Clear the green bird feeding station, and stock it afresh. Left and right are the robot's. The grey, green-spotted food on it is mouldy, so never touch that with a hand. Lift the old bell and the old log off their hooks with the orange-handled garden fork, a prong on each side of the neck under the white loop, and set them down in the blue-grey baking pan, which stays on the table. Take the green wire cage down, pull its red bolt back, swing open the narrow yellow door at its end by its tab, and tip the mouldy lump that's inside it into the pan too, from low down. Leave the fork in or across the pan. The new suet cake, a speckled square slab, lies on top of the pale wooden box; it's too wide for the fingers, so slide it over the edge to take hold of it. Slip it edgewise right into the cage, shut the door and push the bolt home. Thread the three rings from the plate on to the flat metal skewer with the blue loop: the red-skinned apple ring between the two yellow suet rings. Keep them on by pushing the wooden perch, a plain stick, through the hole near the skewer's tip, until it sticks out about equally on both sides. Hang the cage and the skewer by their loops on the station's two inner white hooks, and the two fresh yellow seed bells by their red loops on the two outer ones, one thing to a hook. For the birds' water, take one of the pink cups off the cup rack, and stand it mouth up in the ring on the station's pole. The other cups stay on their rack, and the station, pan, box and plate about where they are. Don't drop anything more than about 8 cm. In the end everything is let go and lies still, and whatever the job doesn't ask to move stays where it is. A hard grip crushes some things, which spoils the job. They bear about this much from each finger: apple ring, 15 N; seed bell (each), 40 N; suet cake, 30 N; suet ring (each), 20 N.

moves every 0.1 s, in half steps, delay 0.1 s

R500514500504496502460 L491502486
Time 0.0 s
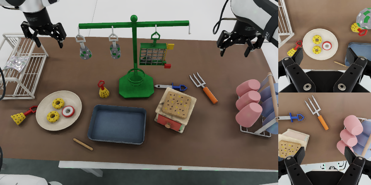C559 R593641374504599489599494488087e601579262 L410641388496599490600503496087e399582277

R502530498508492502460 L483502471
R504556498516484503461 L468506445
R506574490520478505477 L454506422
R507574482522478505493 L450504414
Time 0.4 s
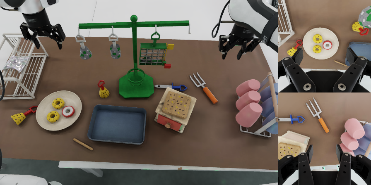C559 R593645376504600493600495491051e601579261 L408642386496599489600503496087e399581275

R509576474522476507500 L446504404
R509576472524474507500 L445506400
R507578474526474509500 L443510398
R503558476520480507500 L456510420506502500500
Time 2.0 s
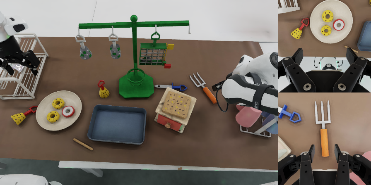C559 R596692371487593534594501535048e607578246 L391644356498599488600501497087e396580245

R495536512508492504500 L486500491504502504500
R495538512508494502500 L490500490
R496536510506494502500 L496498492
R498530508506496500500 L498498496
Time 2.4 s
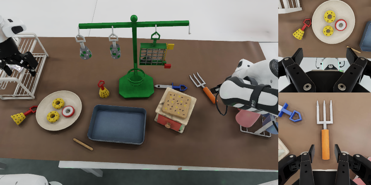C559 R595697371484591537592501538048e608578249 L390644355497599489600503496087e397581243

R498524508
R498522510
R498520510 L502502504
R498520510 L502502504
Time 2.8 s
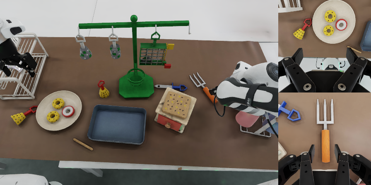C559 R595700372483591538592500539048e607578253 L389644354497599490600503496087e397581241

R500516510 L500502504
R502510510 L500502504
R502506510 L500502504
R502502510 L500500504
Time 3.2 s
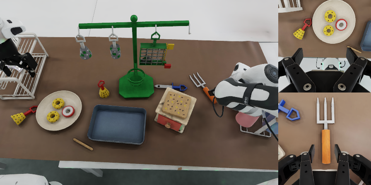C559 R594702372483591538592500540048e607578255 L390644354496599490600503496087e397581242

R502502510 L500500504
R500502510 L500500504
R500502508 L500500504
R500502506 L500500504
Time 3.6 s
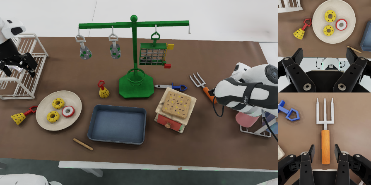C559 R595702373483591539592500540048e607578255 L389644354496599490600503496087e397581242

R500500506 L500498504
R500498504 L500496504
R500498504 L500496502
L500496502
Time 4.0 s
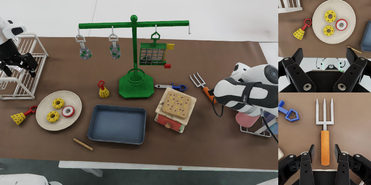C559 R595702373483591539592500540048e606578256 L389645355496599490600503496087e397581242

L500496502
L500496502
hold
hold
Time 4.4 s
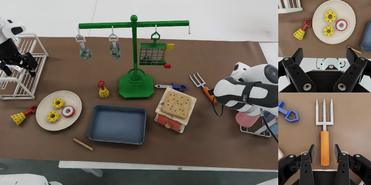C559 R595702374483591539592500540048e606578256 L389644355496599490600503496087e397581242

hold
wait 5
R498508502
R498514504
R495530512
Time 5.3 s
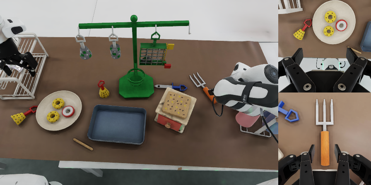C559 R594702373483591539592500540048e606578257 L389644355496599490600503496087e397581243

R493542520
R493550528
R493556532
R497550532
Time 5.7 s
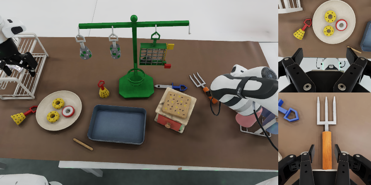C559 R593708375481590539592502540048e604579262 L389644355496599490600503496087e397581243

R499542528
R503528524
R505516518
R505506514
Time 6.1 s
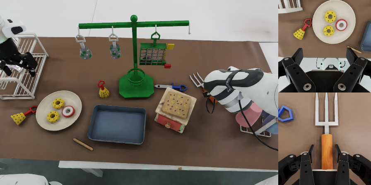C559 R592714377482591538592501540048e598581270 L389644355496599490600503496087e397581243

R502500508
R502498506
R502496504
R502498504502500500460
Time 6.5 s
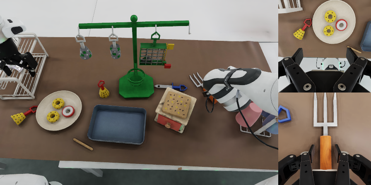C559 R592715378483591538592501540048e597581272 L389644355496599490600503496087e397581243

R502498504502500500460
R502498504502500498460
R500498502500500498468
R500500502500500498476
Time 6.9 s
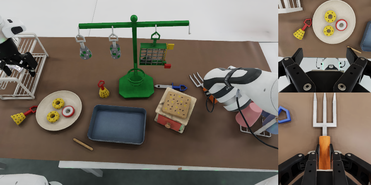C559 R592714379483591539592500540024e597581272 L389644355496599490600503496087e397581243

R498500500500500500476
R498500500500500500476
hold
hold
hold
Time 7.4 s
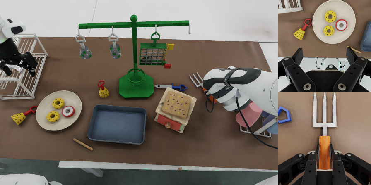C559 R592714379483591539591500540024e597581272 L389644355496599490600503496087e397581243

hold
R502494500
R502486500
R502468500
R502448500
R504428496
R503414488
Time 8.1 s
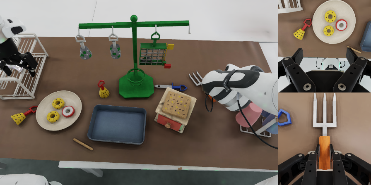C559 R592712381485591539591498541024e598581271 L389644355496599490600503496087e397581243

R503420478498500506490
R503432470498500508490
R500456466496500506490
R498476466496500504490
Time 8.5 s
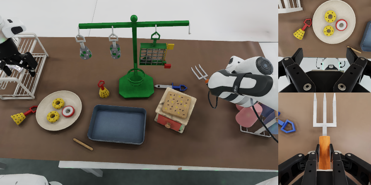C559 R593701383485590540592498540024e603579264 L389644355496599490600503496087e397581243

R497492468
R499498470
R499498472
R501496472
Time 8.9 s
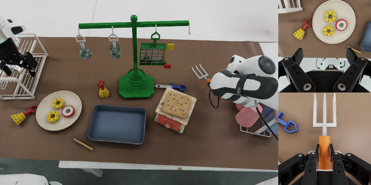C559 R592700382484590540591498540024e604579262 L389644355496599490600503496087e397581243

R501494476
R499492482
R499492488
R498496494
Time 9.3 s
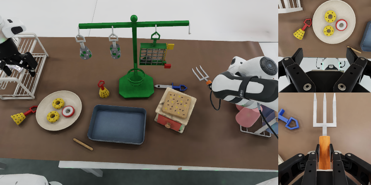C559 R593700379484591538592500540024e605579259 L389644355496599490600503496087e397581243

hold
R500504502
R500504504
R500504506
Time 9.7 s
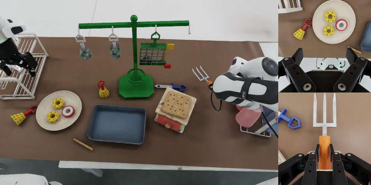C559 R592699378483591539592500540024e606578258 L389644355496599490600503496087e397581243

R500504506
R502504506
R502504506
R502504506
R502504506
R490494496
R477486489
R457470474
R440456459502502502490
R438448451
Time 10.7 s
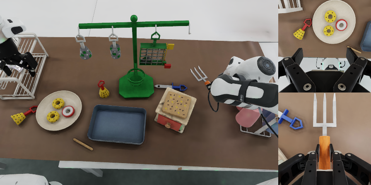C559 R589698378485591538592499540024e605578257 L389644355496599490600503496087e397581243

R437440439
R439438433
R439436431
R455450442
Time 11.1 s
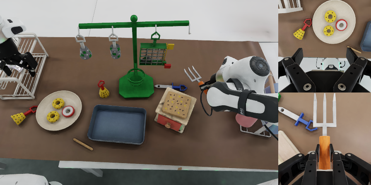C559 R578692372484591538592500539024e606578248 L389644355496599490600503496087e397581243

R455450444502502502490
R455452444
R445448440
R458456450
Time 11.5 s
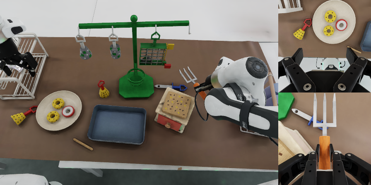C559 R569685366484591538592500539024e606578239 L389644355496599490600503496087e397581243

R458454448
R456452446504502500490
R447446440
R460454450
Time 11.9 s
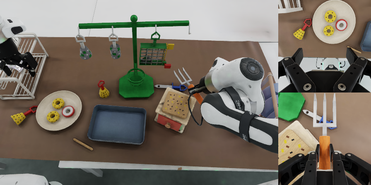C559 R560680360484591538592501538024e606580232 L389644355496599490600503496087e397581243

R458452448
R456450448504502502490
R445448444
R454454452
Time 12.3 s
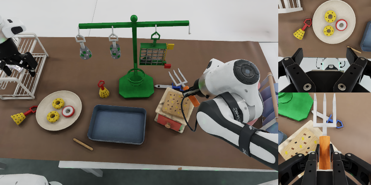C559 R553674353485591539593500537024e607582225 L389644355496599490600503496087e397581243

R448450450
R442444451
R432438447502502504490
R442446455
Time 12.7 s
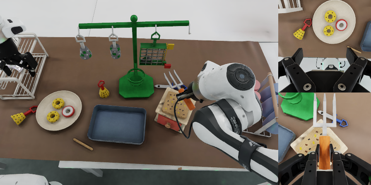C559 R546669347486591540593499536024e607584219 L389644355496599490600503496087e397581243

R440446453
R440446451
R432440447
R442448455
